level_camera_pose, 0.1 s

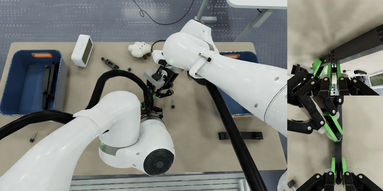R 54 698 239, -45 75 -48, -73 1 69, 14. L 18 666 186, -6 82 57, -100 -1 -9, 12. Camera 717, 3 94 33, 100 -3 0
R513675310455575452427501569014 L505666297494582557400499491012

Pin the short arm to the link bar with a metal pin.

R513675310455575452427501569000 L505666297494582557400499491028
